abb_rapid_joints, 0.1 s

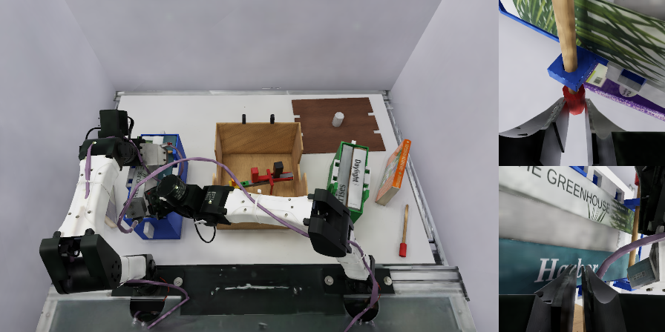R joints 75 120 103 -12 13 -54, 221 252 194, 44 76 -48, 63 12 76, 4. L joints 4 75 68 -50 -9 92, 327 393 201, 52 19 -83, -84 -3 -53, 19. Camera -162 15 944, 51 -1 -86, -1 -100 0
T_ROB_R: MoveAbsJ [75.1,119.9,102.9,-12.4,12.7,-53.5], vmax, fine, tool0;
T_ROB_R: g_MoveTo 4.2;
T_ROB_L: MoveAbsJ [4.3,75.3,68.0,-49.9,-8.6,92.4], vmax, fine, tool0;
T_ROB_L: g_MoveTo 18.6;

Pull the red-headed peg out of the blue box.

T_ROB_R: MoveAbsJ [75.1,120.5,101.2,-14.9,12.6,-53.0], vmax, fine, tool0;
T_ROB_R: g_MoveTo 4.7;
T_ROB_L: MoveAbsJ [7.9,72.9,64.3,-44.7,-5.5,96.0], vmax, fine, tool0;
T_ROB_L: g_MoveTo 0.0;
